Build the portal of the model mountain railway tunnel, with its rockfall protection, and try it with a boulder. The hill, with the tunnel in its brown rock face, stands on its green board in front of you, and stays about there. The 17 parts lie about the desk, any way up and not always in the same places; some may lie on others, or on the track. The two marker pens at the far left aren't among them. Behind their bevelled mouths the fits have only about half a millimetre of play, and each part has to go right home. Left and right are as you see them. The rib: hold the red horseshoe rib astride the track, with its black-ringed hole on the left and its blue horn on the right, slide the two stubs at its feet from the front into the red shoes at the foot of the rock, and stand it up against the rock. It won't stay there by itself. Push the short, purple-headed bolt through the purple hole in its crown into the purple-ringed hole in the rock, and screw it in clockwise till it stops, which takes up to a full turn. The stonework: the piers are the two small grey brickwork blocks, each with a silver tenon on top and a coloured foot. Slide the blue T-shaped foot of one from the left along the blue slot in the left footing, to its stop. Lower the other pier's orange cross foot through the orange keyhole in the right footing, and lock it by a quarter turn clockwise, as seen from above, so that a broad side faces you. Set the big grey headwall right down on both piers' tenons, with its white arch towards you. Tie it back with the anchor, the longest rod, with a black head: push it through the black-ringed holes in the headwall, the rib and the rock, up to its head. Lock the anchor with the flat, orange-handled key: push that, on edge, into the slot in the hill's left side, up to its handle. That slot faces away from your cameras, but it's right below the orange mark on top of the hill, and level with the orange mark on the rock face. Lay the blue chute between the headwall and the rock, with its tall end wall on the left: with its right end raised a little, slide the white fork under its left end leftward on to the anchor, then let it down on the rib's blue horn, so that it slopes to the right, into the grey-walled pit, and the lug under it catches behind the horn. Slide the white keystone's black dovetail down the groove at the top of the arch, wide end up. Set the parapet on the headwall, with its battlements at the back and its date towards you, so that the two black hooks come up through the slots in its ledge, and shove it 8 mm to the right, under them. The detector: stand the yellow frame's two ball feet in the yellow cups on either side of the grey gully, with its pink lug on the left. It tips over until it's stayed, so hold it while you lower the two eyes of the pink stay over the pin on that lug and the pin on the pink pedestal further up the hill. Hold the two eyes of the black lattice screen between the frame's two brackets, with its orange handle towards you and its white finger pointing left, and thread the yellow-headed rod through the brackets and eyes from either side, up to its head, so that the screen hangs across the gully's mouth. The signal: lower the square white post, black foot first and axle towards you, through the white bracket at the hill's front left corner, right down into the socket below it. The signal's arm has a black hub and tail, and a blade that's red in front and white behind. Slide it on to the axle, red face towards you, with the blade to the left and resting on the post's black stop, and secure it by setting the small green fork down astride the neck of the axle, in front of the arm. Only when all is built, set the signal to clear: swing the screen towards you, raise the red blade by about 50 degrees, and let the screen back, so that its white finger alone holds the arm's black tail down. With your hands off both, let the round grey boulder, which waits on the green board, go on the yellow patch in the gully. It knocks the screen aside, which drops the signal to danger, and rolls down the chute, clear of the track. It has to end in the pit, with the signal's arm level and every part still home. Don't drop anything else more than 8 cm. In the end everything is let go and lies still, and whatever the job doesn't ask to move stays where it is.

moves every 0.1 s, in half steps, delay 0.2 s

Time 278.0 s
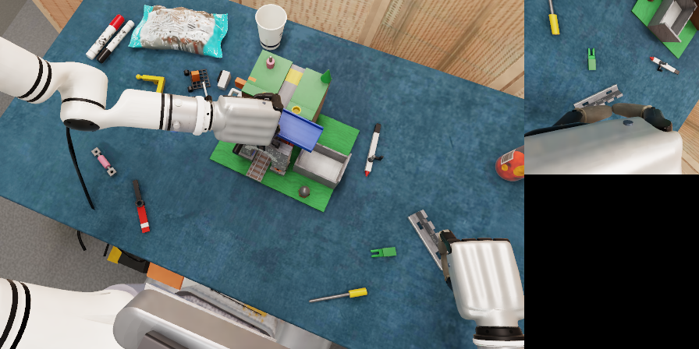C572 R574644264495593537487463592000e589573214 L500650331523573565593503464008e415564311

hold
L499506503502496499497
L498516501504494499497
L499524496
L502522499
L501516504
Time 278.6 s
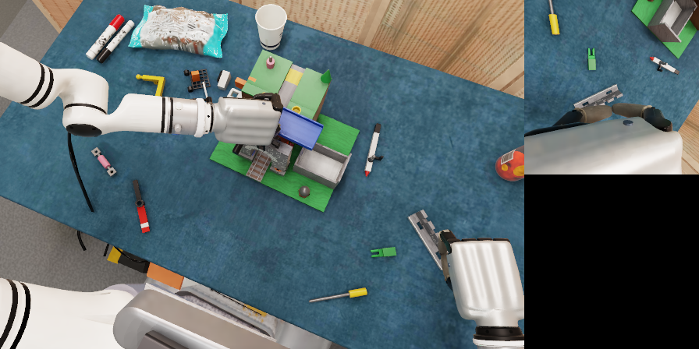C572 R574644264495593537487463592000e589573214 L500653331522571567594503466008e414566311

L500516500
L498516501
L498516501
L498514501
